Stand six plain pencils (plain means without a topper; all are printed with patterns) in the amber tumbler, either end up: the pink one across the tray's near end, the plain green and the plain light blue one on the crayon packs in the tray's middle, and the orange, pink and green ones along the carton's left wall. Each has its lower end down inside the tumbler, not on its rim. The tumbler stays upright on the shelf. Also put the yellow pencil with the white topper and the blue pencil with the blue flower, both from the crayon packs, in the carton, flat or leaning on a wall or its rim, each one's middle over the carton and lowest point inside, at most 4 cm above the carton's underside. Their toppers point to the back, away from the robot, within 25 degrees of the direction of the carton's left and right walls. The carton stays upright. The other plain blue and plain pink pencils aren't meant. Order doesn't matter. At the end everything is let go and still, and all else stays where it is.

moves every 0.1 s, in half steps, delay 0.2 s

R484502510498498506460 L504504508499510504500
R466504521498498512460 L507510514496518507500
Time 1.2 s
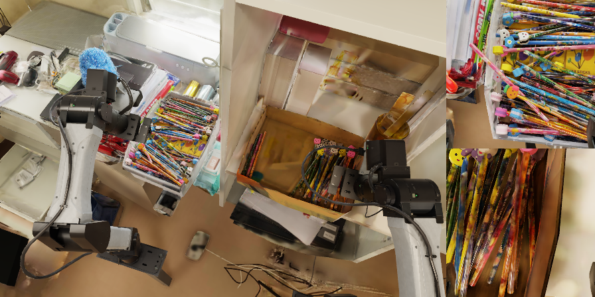C559 R585667322512587547596501473098 L439669364512589544597499474098

R422512546492496528460 L515522531494544516460
R385514562489496541460 L524528546495564525460
R348520578486494554460 L533528557498584527460
R329524581484496560469 L538528561501596527460
R265530610491486579483 L539528562504602527466
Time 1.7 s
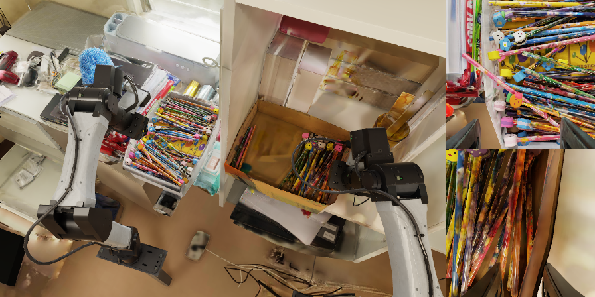C559 R579669327510590541596503471024 L440675369513592536590505456054

R206534637500476597495 L542528562505606525485
R159540659508466611500 L545530562508608522500
R111546682513460627500 L546530560509610521500
R107546676513456627500 L536516538508580512500
R107546676513456627497 L527502518506552505500
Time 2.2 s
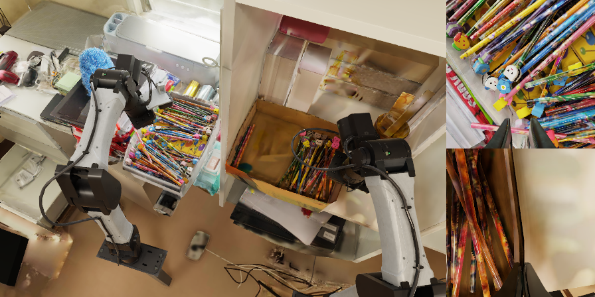C559 R582670327522593528587494450004 L446684382515596525547516413015

R106546675513456627497 L517490501506528500500
R106546675513456627497 L513484498503516497500
R106546675513456627497 L514486496501510496500
R106546675513456627497 L514488496500506494500
R106546675513456627497 L514492493500506494500
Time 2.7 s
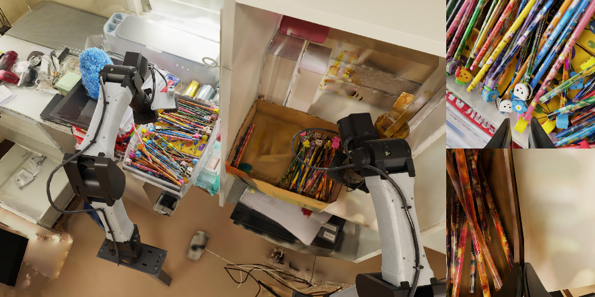C559 R582670327522593528587494450004 L448686387515596524522520405015

R106546675513456627497 L514492493498504493500
R106546675513456627497 L514494493498504493500
R106546675513456627497 L514492493498504493500
R106546675513456627497 L514494493497504495500
R106546675513456627497 L514492493498504493500
R106546675513456627497 L514492493498504493500
R500500500500500500497 L500500500500500500500
hold
R500506503
R497506503 L501500496
R495506503 L502502494
R492506504 L501502493
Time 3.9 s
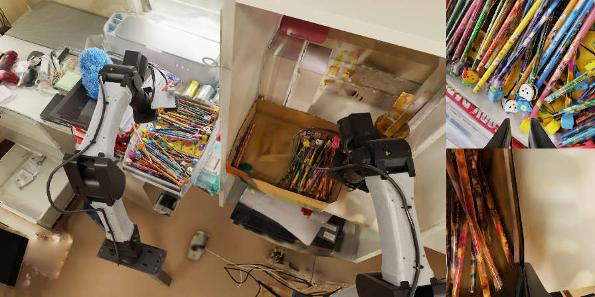C559 R582670328522593528587494450004 L448685388516595526522522405015

R500506497500496503497 L504506501497510500500
R508506494502498501497 L506508508499520502500
R514506486504496501497 L513520524499544504500
R521508478 L522526539502566504500
R529508472501496496497 L531532547505582504500
R538508467496498492497 L533536544506590502500
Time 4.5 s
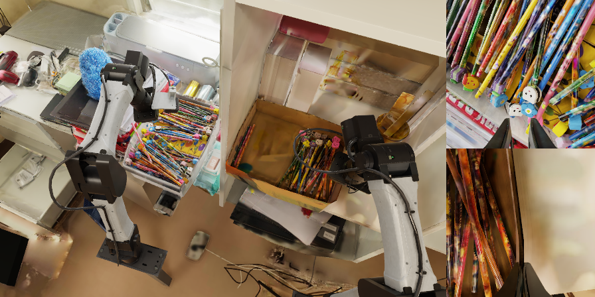C559 R582670328519593532587499451003 L449688390516596524510522403015

R543506465495498488498 L533540533503580500500
R544506461490500487498 L532544524497568497500
R538506464490500487498 L526536509494546495500
R535508464489500488498 L524528499492528494500
R530508468488500487498 L518510491494516495500
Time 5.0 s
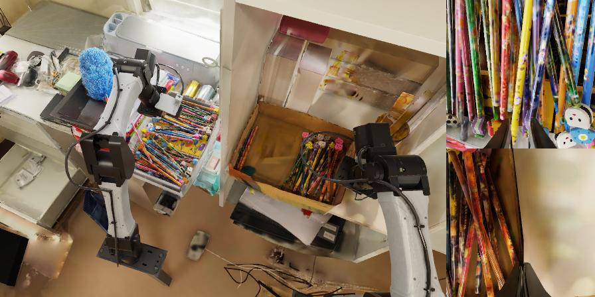C559 R585670326517591537588503452003 L453697400521596516466523409015

R529508469488502487498 L516502490495508493500
R525508471488502487498 L513502490495506493500
R525508471488502487498 L513502490495504493500
R525508471488502487498 L513502490492504494500
R525508471488502487498 L512502489492504494500
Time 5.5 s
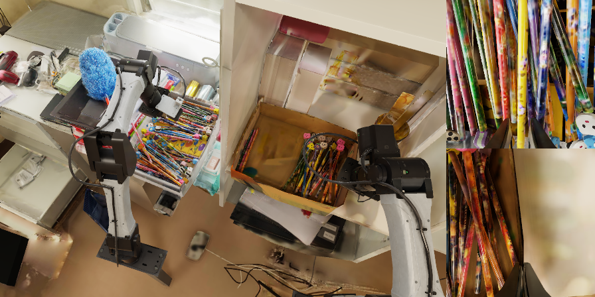C559 R586670325517591537588503452003 L453700401522597515459523411015

R525508471488502487498 L513502488492504494500
R525506474489502488498 L513500488492502494500
R523506475489502488498 L513500488492502494500
R521506478489500488498 L513500488492502494500
R518506481491500489498 L513500488492502494500
R517506483491500489498 L513500488492502494500
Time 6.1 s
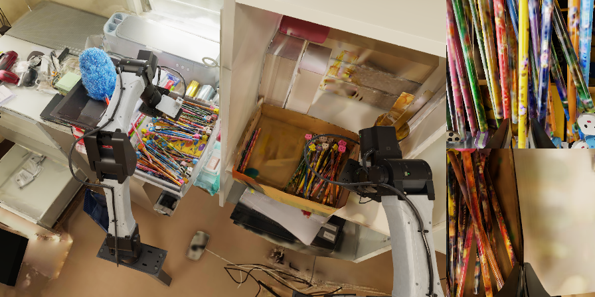C559 R587670324517591537588503452003 L453700401522596515459523412015

R517506483491500489498 L513500488492502494500
R514506483491500489498 L513500488492502494500
R514506483491500489498 L513500488492504494500
R516506484491500489498 L512500489494502495500
R514506483489500491498 L509500492495502496500
R514506483491500489498 L506500492
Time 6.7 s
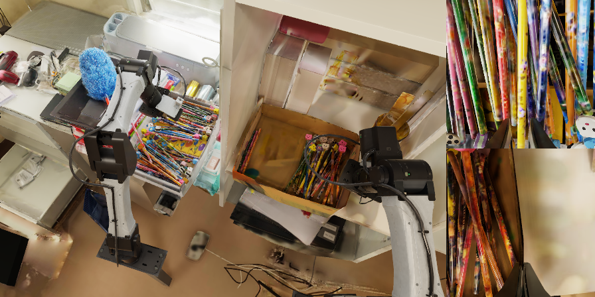C559 R587670324518591537588502452003 L454700401523596513459522412015

R514506483491500489498 L506500492
R514506483489500491498 L505500494
R516506484489500491498 L505500494
R514506483489500491498 L505500494
R514506483491500489498 L505500494
R514506483489500491498 L505500494
R514506483489500491498 L504500495
R514506483491500489498 L503500497
R514506483489500491498
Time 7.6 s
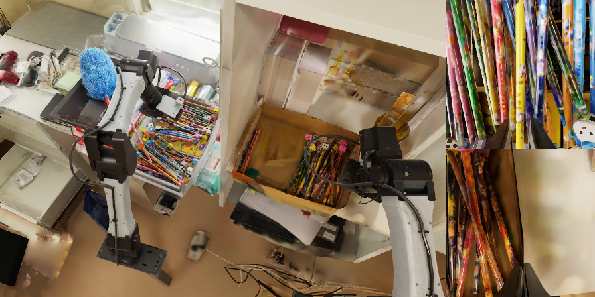C559 R587670324518591537588502452003 L455700400524596512459521411015

R514506483489500491498
R520506480489500491498 L506514500496504499500
R522506477489500491498 L508526499493506499500
R528506474489500491498 L508532499492506501500
R529506472491500492498 L507528498493504502500
R526506472491500492498 L507520498494502500500
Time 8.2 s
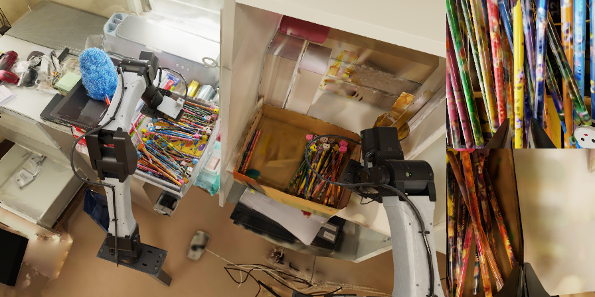C559 R588670324518591537588502452003 L455702400525596510458520412015

R526506472492500494498 L504518498
R522506477492500494498 L503522500494502500500
R520506480492500494498 L503524500493502502500
R513506485492500494498 L504528498493502502500
R510506488492500494498 L506526500493502502500
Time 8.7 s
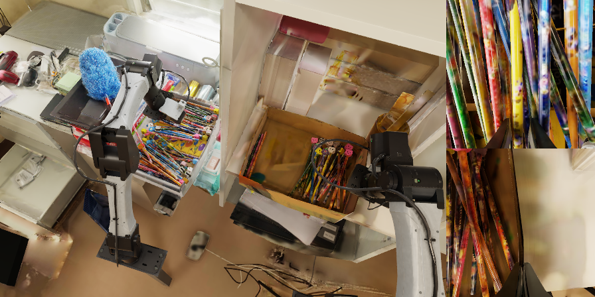C559 R592670321519591536588500452003 L456705400524597507456517412015

R501506498492500494524 L505526497493500502500
R494508508492500494524 L504524498493500502500
R489506509494500498516 L504524498493502502485
R482502521 L504524498493502502485
R483496523506500508500 L502526494493500502495
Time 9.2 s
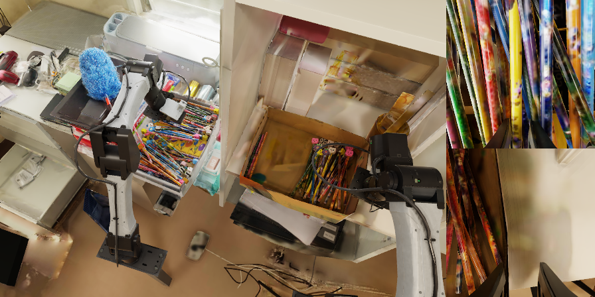C559 R594670318524592531587494451025 L456705400524597506456517412015

R482492521509500508500 L501526496493500502495
R482492521509500508500 L501526496493500502495
R483484523512500508500 L501526496493500502495
R483474523516500506500 L501526496493500502495
R483452523526500506500 L501518496
R484428525536500504500 L501508496496500502495
R450416544542492512500 L501486496500500500495
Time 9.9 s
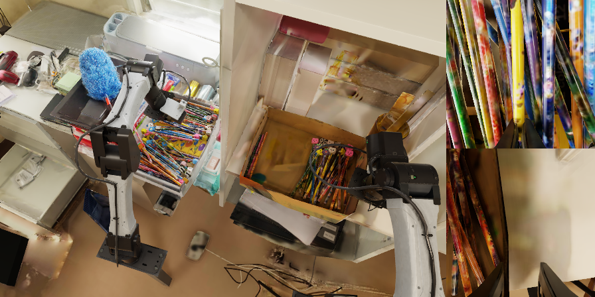C559 R594672318525592529587491452025 L457705400525597506456517412006

R416410560544484522500 L501466496504500498495
R377424574540476534474 L501444498510500498495
R355442582531474544474 L501424498514500496495
R341482586514474551491 L498426499514500496495
R337506585503478558500 L498436496511500496495
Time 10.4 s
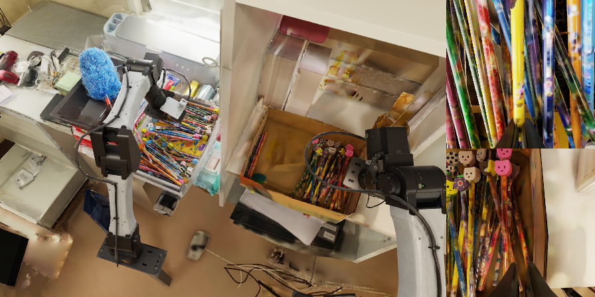C559 R587659323522586546591500458009 L457704400525597507456517412006

R338534580494484563500 L498454490507500498495
R339548579487490565500 L496464492
R336550579486494566500 L498472493
R332550581484494565500 L498472496507500498495
R329542581488496563500 L497472497507500498495
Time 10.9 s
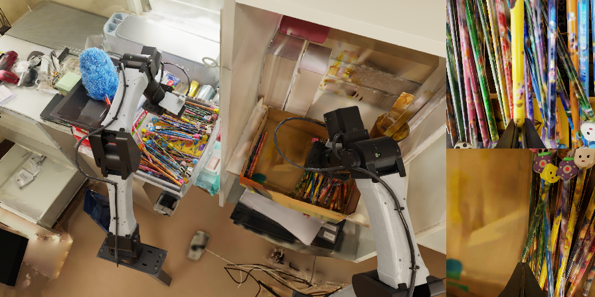C559 R560666336493591541593521469000 L457697401525596510456521413006

R328530580491496563500 L497472497507500498495
R354512565498498556500 L497472497507500498495
R378498551500498547500 L497472497507500498495
R415482533505500538500 L497472497507500498495
R435472524505498531500 L497472497507500498495
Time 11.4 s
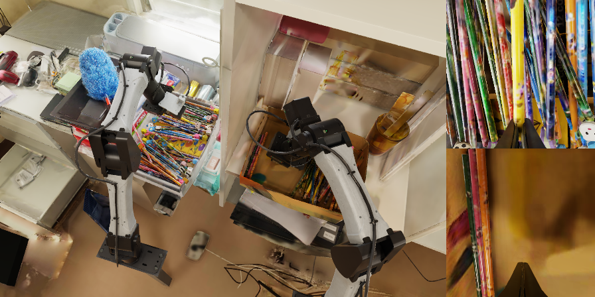C559 R537680348471592528587537467000 L457697400525596510456521413006

R449472517506498526500 L498474499507500498495
R455474517505498522500 L500476497
R456478515506498521500 L500480497
R457478516506498521500 L500484497
R459480515504498519500 L498486499
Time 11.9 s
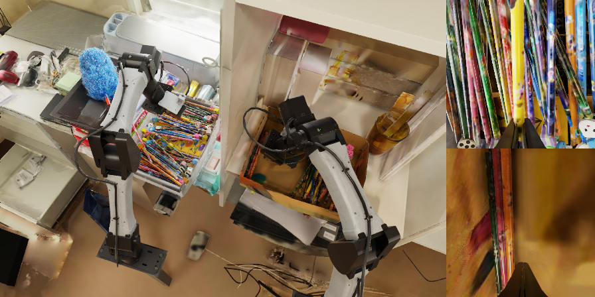C559 R533680349466590528584542466000 L458695400526596511456522413006

R457482514504498519500 L498486499
R458482512504498519500 L498486499
R458482512504498519500 L498488499
R458482512504498519500 L498488499
R458482512504498519500 L498488499
R458482512504496519500 L498488499
R458482512503496518500 L498488499
R460482510503496518500 L498488499
R460482510503498518500 L500490500
R460484510503498518500 L500492500
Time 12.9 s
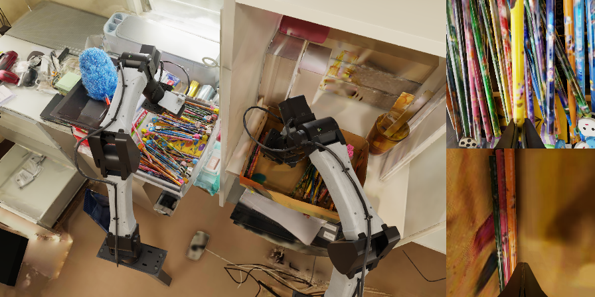C559 R533680350466589529584543466000 L458695400526596512456523413006

R460482510503496518500 L500492500
R460484510503496518500 L500492500
R460482510503496518500 L500492500
R460484510503498518500 L500494500
R460482510503498518500 L500494500
R460484510503496518500 L498494499
R460482510503496518500 L497494500
R460484510503496518500 L500494500
R460482510503496518500 L500494500
R460484510503498518500 L500494500
R460482510503496518500 L498494499
R500500500500500500500 L500500500500500500495
hold
R494498500
R485492503502498507500
R479488506504498511500
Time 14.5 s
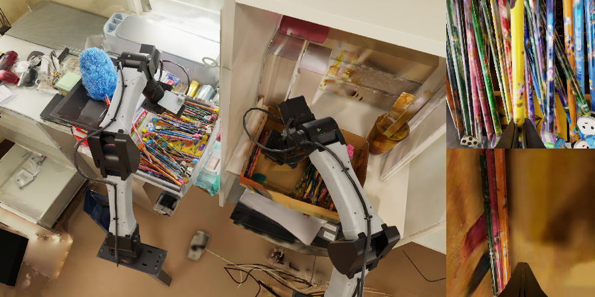C559 R535681349469591528585540465000 L458694400526596512456523413006

R476486506504498511500
R476486506502498513500
R476486506504498514500
R474486506504496514500
R475486508504496514500
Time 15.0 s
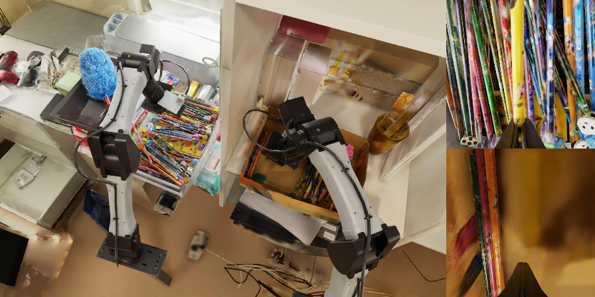C559 R535681349471592527586538465000 L458694400526596512456523413006

R474482509507496514500
R474482509507498514500
R447470516509496526500
R420458524515494539500
R406454528515492544500
R401452527514492546500
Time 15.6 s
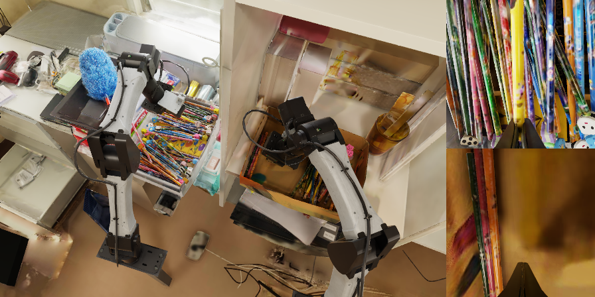C559 R535682349471592527586537465000 L458694400526596512456523413006

R416460518509494539500
R435466515507494532500
R461478509504496519500
R478488505502496510500
R481488504502498510500
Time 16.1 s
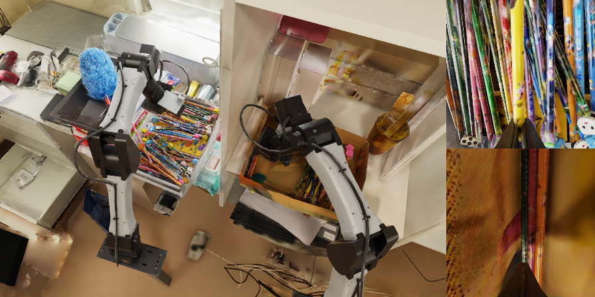C559 R528679351460586530581549469000 L458694400526596512456523413006

R478488505502498510500
R472486505502496513500
R472486505502496513500
R472484505502496513500
R469484505504496514500
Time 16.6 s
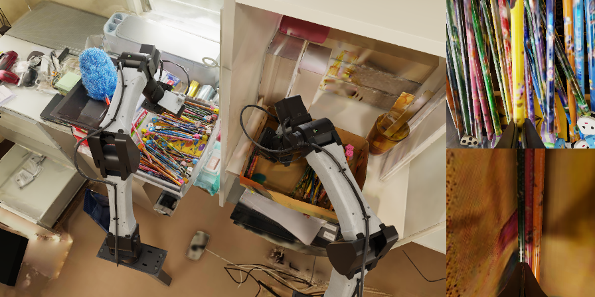C559 R528679351460587530581548468000 L458694400526596512456523413006

R471484507504496514500
R469484508504496514500
R469482508504496514500
R468484507504496514500
R469484508504496514500
R469482508504496514500
R469484508504496514500
R452486517506498515500
R437490525507500514500
R434502528506500515500
R437512528507500516500
R451518524507500516500
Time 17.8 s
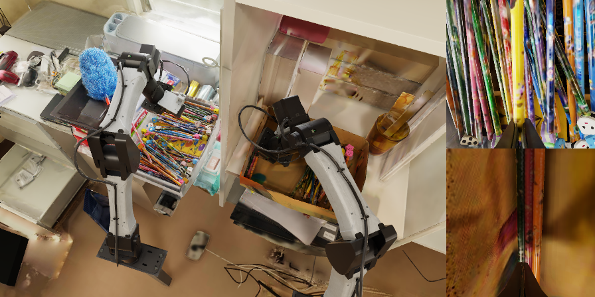C559 R527680351461587530582547468000 L458694400526596512456523413006

R459522520507500516500
R462498517509500518500
R463498516506500515500
R472500508497498503500
R484504500491496492500
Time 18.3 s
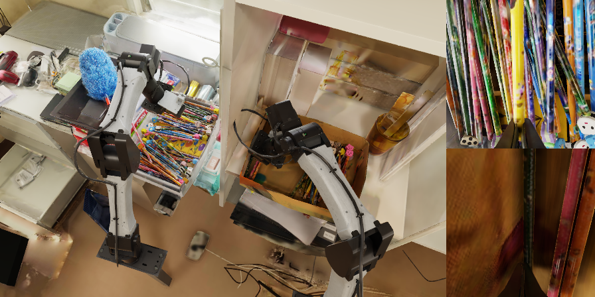C559 R524684352461586531582548468000 L458694400526596512456523413006

R495504496490498484500
R506506490490498478500
R514506483492498478500
R517502483496498481500
R517498486500500482500
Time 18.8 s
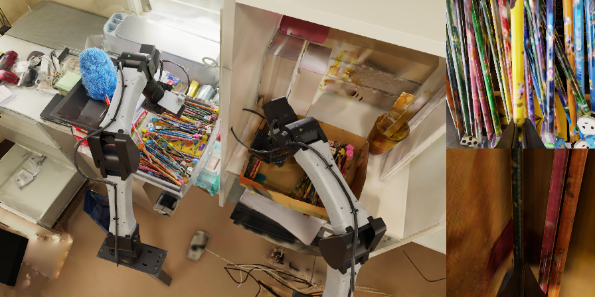C559 R527685352471592528586538466000 L458694400526596512456523413006

R516494487503500484500
R516486487506500484500
R523480485507502482500
R516460493513504488500
R506440502518504494500
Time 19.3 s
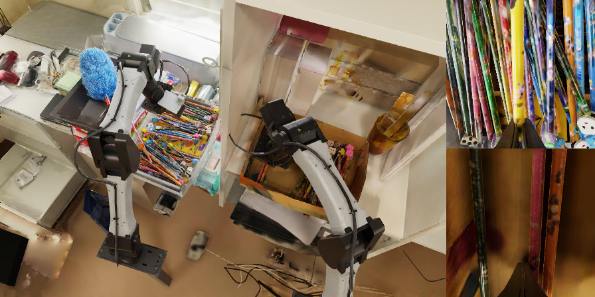C559 R533686350484595528591525466000 L458694400526596512456523413006

R511436533525502492500
R521440559529500490500
R525466579527500489516
R523494590523502491516
R514500580518502497512
